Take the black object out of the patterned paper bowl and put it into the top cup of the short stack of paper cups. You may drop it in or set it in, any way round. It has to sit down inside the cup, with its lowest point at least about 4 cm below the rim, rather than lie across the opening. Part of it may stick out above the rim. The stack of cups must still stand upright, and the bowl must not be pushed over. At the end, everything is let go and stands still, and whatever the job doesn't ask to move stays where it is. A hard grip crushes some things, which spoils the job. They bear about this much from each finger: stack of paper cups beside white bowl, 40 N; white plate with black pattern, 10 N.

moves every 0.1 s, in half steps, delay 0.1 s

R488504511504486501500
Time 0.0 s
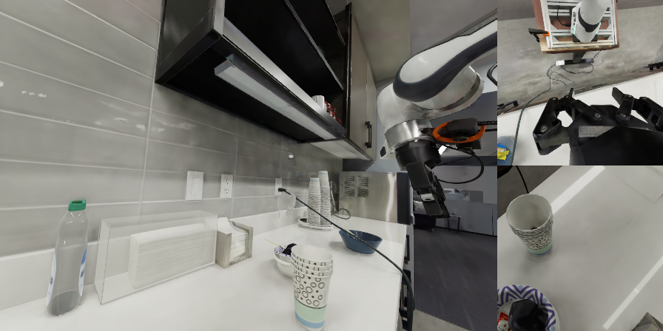C496 R599515338503595470419485443089e648429253

R475506523509472503500
R447514552515456505500
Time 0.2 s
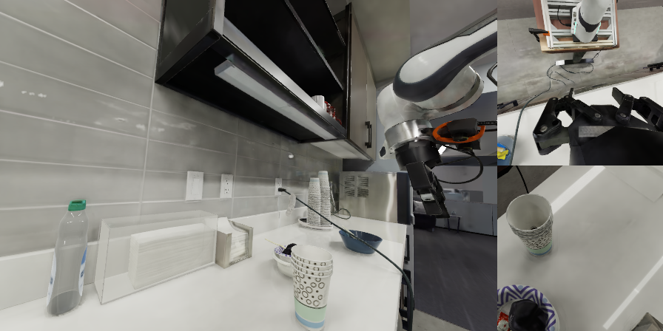C496 R599515338503595470420485443089e648429253

R425520574519444506500
R402526598523432506477
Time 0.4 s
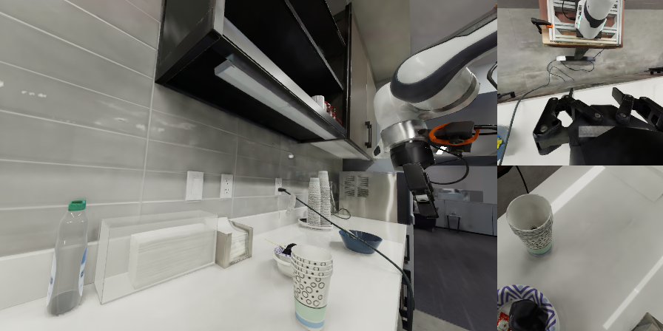C496 R595516341504597475427485433089e647429255

R388530614525422506477
R380532625527412507479
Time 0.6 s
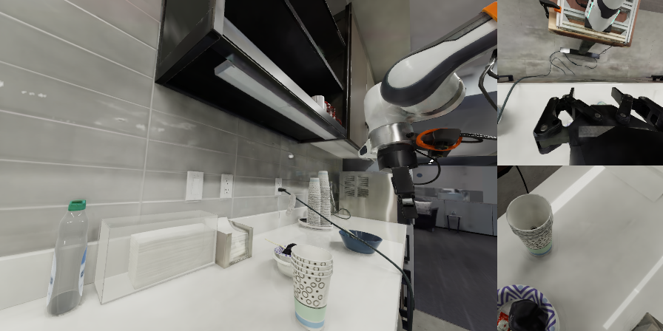C496 R588518347504598482439488421082e644428258

R379534630529404508489
R379532630530402506500
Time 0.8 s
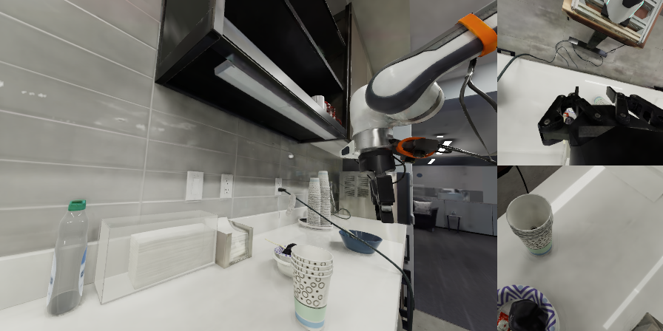C496 R582521353505599488453491412069e641428262

R379532630532400506500
R379532630530406506500
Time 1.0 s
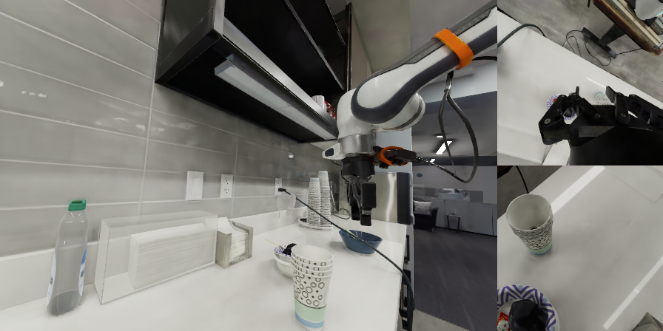C496 R573524362504600497475498403066e636428268

R377532630527412507500
R385534624525424506500
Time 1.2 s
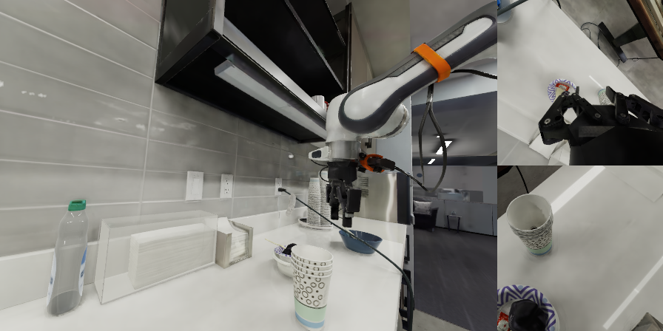C496 R562527373500600507504507400066e629429274

R389534619522432505500
R407528595518446504500
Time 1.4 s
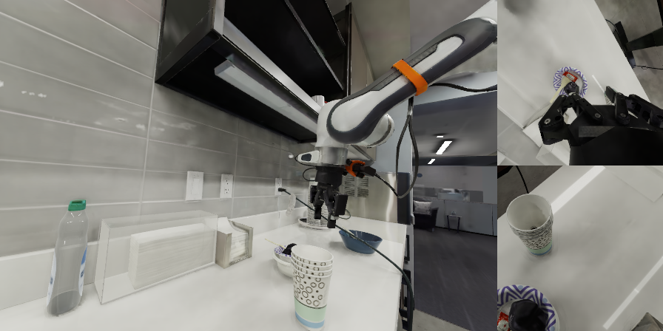C496 R554530381497599513523514404066e624431279

R422522575513456504500
R446510547507472504500
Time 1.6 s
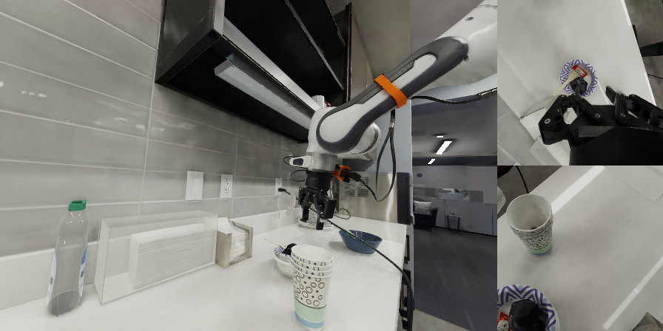C496 R550532386495599516533517407066e620433283

R465498528503484505500
R478490516501492504500
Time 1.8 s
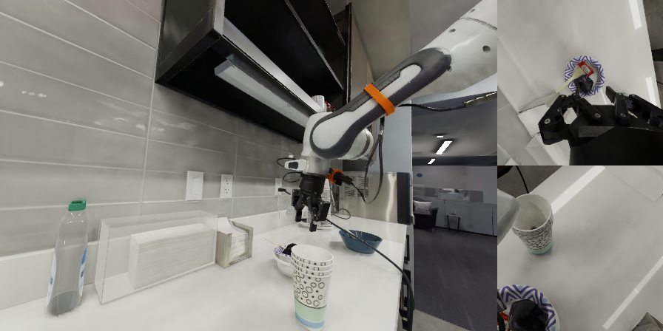C496 R546535390493598518541519411066e617434286

R484486511501494504500
R487488508
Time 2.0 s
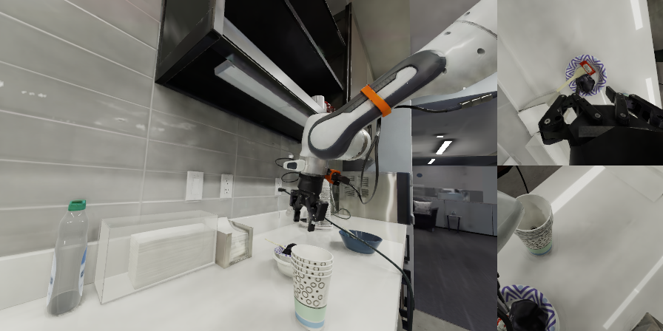C496 R544535391493598519542520412066e616435287

R489490507
R492494506
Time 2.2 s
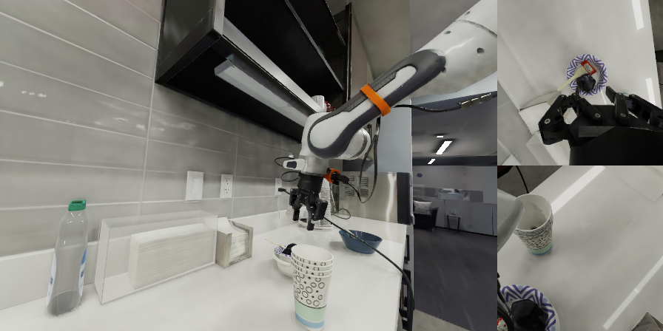C496 R544534392492598519543520412066e616435287

R494498504
R497500503
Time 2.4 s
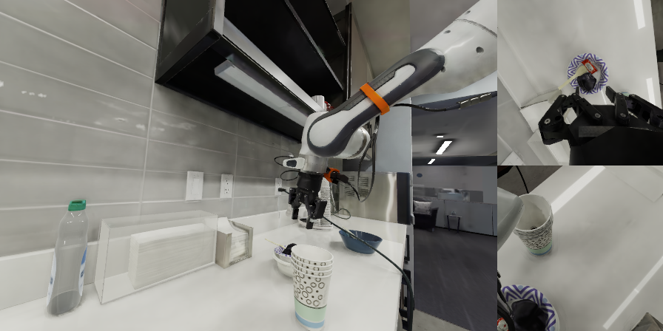C496 R543533392491598519544521412066e616435287

hold
hold
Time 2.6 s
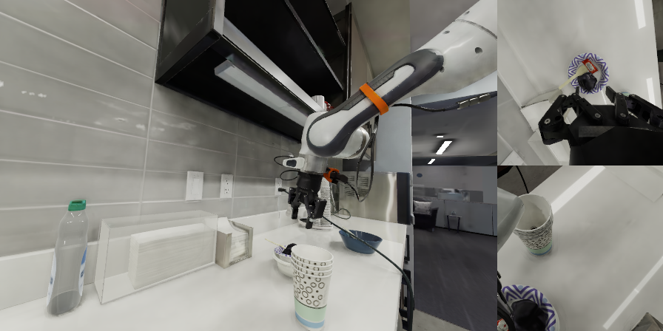C496 R543533392491598518544521413066e616435287

hold
hold
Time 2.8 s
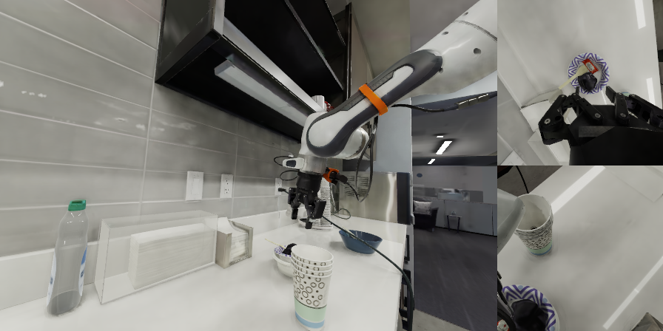C496 R543534392491598518544521413066e615435287

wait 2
R498516499
R496532501
R490564505
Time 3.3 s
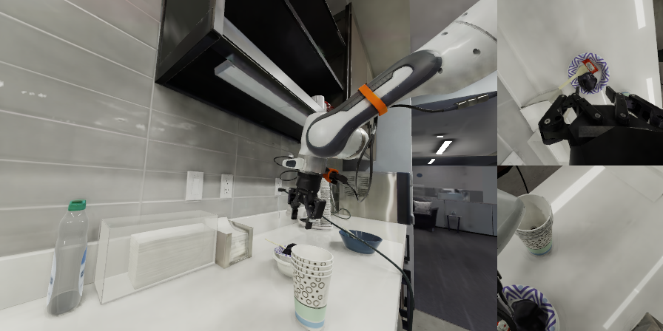C496 R543534392491598518544520413066e615435287

R487588508502498501500
R487602513
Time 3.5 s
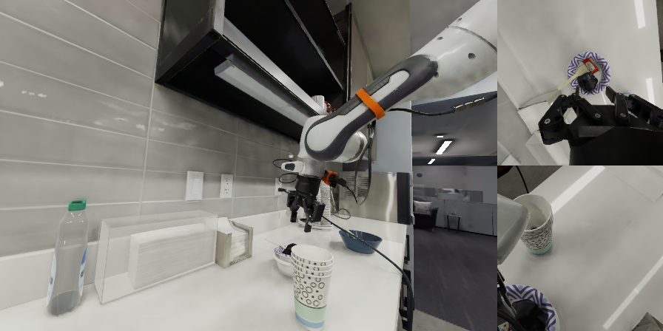C496 R542538393491598518544520413066e614436289

R489606513
R494584511
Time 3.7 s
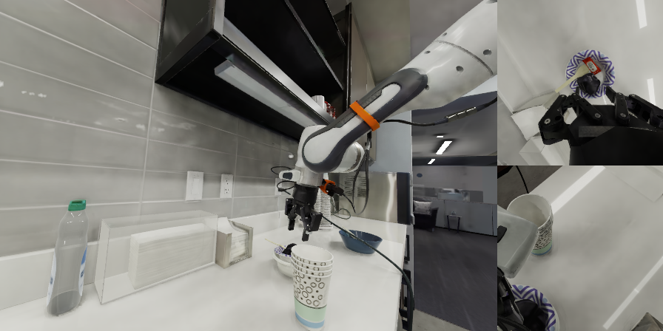C496 R541545394491598518544520413066e611438292

R497562509
R498540506
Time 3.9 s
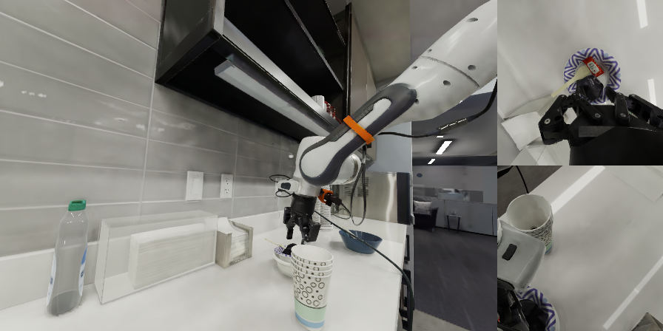C496 R540552395491598518545520413066e608440294

R497528503
R497514501
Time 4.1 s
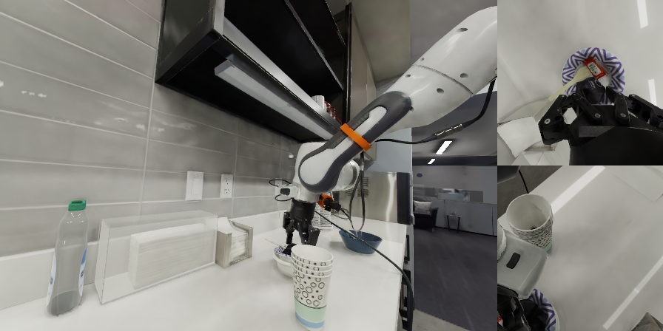C496 R540556395491598518544520413066e607442296

R498506499
hold
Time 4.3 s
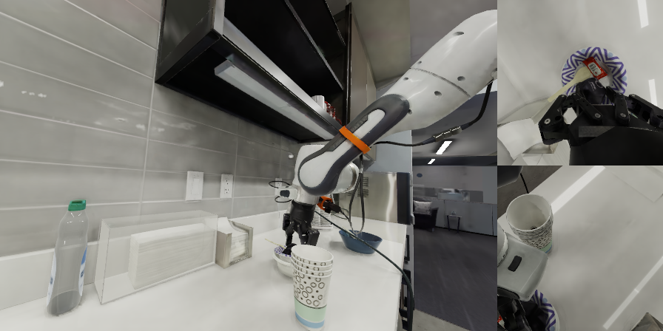C496 R540557396491598518544520413066e607442296

hold
hold
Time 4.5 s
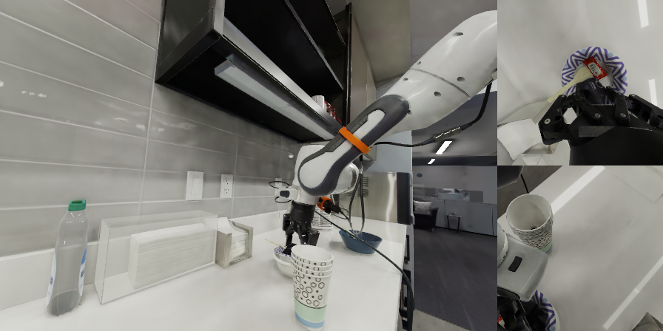C496 R540557396491598518544520413066e607442296

hold
hold
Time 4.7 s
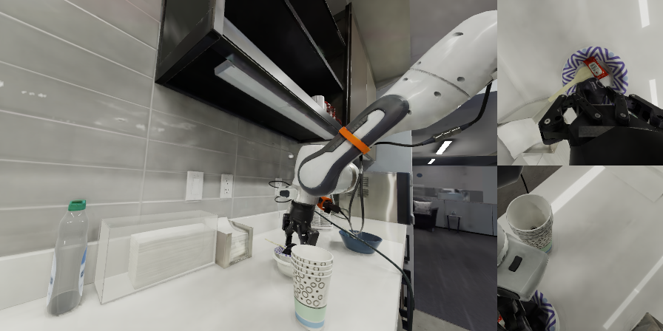C496 R540557396491598519545521413066e607442296

R501502496
R501502496
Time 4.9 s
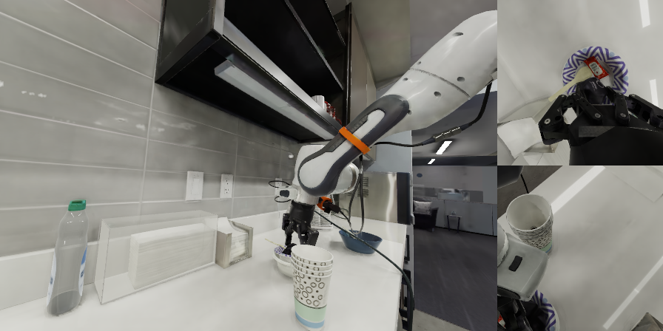C496 R540557396491598519545521413066e607442296

R501502496
R501500496
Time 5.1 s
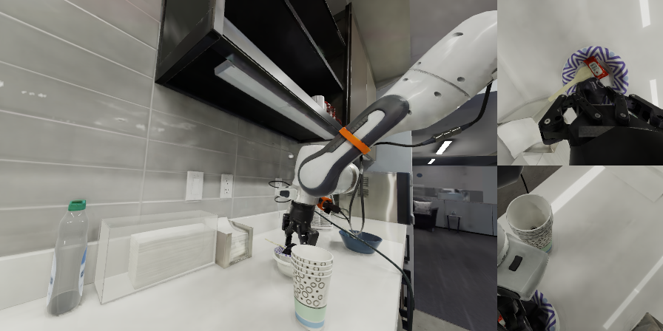C496 R540557396491598519545521413066e607442296

hold
hold
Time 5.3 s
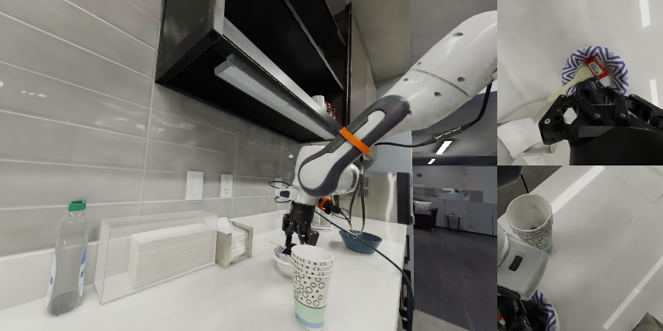C496 R540557396491598519545521413066e607442296

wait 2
R501498498500500500460
R501498498500500500460
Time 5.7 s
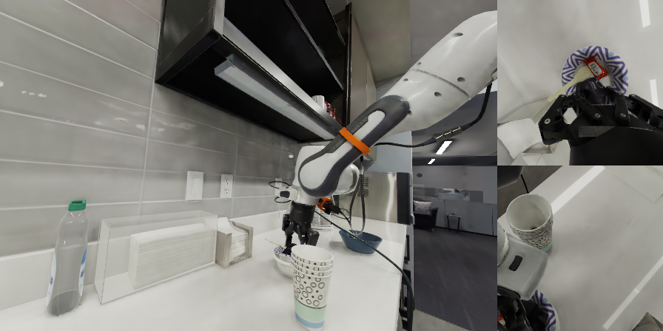C496 R540557396491598519545521413066e607442296

R501498498500500500460
R501498498500500500460
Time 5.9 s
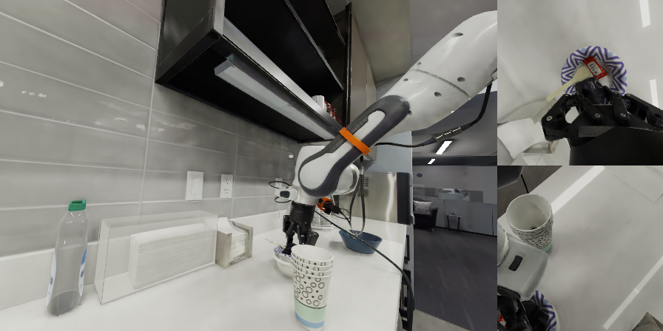C496 R540557396491598519545521413054e607442296

R503498499498500499460
R503500497498500499460
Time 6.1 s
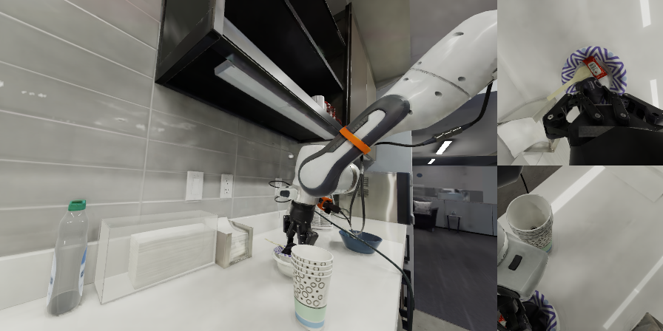C496 R539557396490598519545521413048e607442296

R503502497498500499460
R503502497
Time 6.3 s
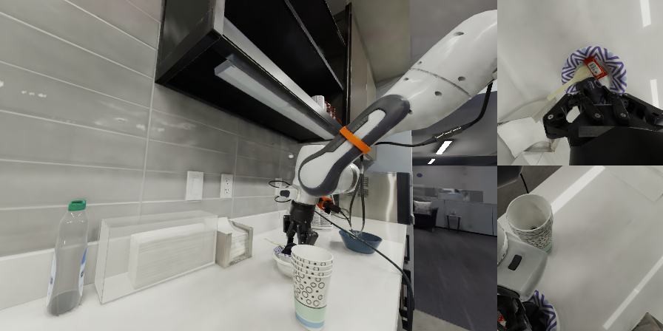C496 R539557396490598519545521413048e607442296

R503502497
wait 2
R503488497
R501472496
R502444494
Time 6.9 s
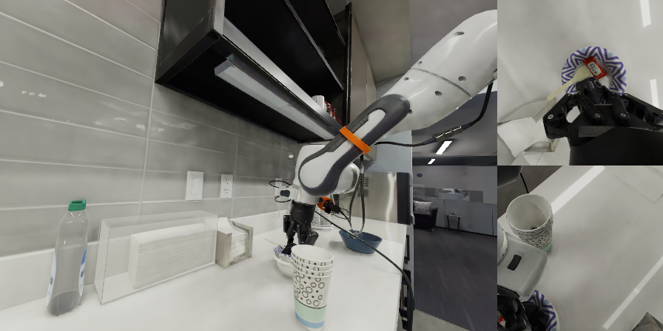C496 R540557396490598519545521413047e607442296

R500420494
R496384480499500497460
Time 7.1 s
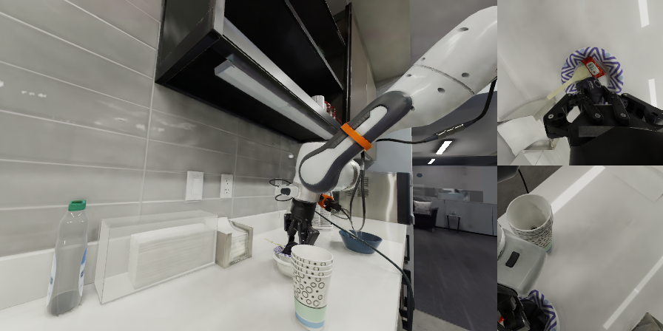C496 R540555395491598518545520413046e608441295

R491358470497500497460
R489350444496500494460
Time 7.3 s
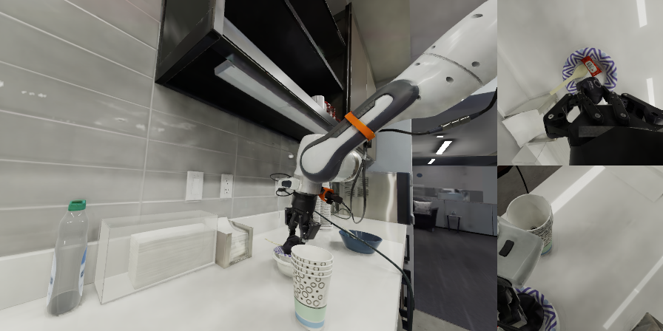C496 R540547393490598516545519413046e611439292

R485352423494502494490
R486376396491502491490
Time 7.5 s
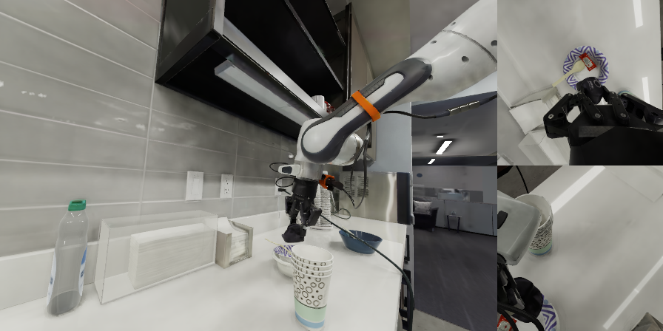C496 R539536388491599514546516413045e614436288

R485400379489504488490
R485430367489506488490
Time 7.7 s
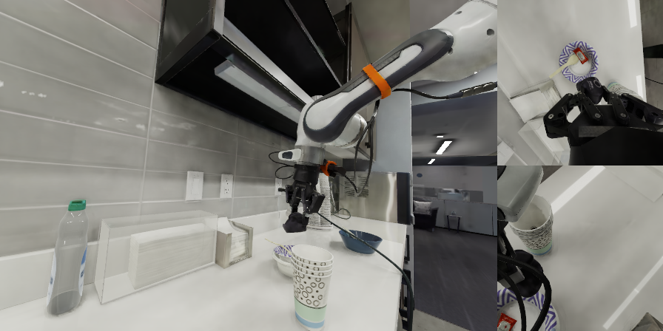C496 R538527379492599509547512413045e617433283

R485452360492506487490
R488474365493506489490
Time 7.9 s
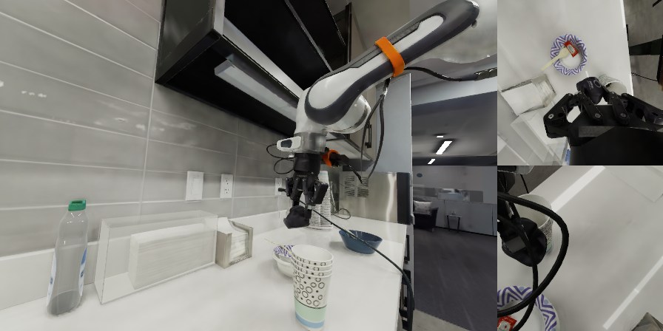C496 R536522368494600505548507412045e620432279

R492488371493506489490
R499494403497506491490
